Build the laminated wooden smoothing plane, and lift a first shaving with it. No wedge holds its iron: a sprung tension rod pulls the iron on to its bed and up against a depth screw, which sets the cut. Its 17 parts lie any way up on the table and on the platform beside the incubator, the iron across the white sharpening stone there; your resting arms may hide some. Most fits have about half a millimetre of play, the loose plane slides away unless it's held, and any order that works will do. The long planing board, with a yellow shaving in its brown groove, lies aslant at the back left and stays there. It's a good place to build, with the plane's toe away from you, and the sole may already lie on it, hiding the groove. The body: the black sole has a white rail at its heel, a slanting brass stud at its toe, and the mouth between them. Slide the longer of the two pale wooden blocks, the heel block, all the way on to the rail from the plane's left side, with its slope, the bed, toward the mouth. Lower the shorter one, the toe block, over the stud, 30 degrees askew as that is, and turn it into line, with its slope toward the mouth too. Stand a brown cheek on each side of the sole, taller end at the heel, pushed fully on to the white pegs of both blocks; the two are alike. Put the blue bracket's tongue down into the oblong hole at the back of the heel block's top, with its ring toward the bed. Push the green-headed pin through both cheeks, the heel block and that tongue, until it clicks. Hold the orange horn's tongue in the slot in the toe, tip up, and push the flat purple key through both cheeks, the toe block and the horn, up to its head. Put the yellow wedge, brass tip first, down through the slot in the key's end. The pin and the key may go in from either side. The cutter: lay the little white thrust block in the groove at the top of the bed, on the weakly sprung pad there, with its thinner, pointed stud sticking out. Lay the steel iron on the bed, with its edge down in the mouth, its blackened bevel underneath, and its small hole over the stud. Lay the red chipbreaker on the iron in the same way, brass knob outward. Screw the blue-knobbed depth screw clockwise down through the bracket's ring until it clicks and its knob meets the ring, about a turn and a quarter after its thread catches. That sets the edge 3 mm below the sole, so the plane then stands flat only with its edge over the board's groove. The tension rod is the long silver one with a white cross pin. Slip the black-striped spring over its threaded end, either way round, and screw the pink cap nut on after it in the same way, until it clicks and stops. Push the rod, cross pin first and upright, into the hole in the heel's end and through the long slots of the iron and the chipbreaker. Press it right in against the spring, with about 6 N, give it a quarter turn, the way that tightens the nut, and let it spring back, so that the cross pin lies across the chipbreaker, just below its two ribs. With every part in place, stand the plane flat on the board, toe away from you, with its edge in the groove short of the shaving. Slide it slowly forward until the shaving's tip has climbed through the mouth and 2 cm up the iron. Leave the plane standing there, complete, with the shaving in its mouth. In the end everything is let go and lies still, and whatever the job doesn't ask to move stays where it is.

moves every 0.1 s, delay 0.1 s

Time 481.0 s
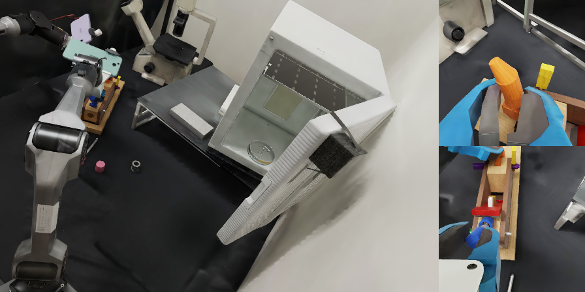C541 R453679459498576565600502500021 L457690514581550531535503406023

R500502502
R500503503
R500503503
R500503504
R500502505
